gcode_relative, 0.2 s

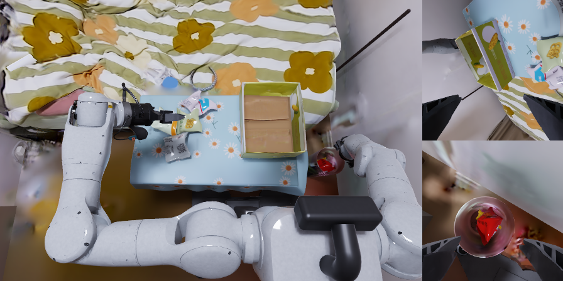R 302 -483 -178, 2 -30 -95, -88 -46 13, 78. L 357 326 296, 20 -79 -58, 37 61 -70, 78. Camera 80 203 1061, 24 0 -97, 1 -100 0

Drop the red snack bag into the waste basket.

T1 G91 G1 X-2.2 Y0.5 Z36.9 A0.0 B0.0 C0.0 S78.8
T2 G91 G1 X0.0 Y0.0 Z0.0 A0.0 B0.0 C0.0 S78.5
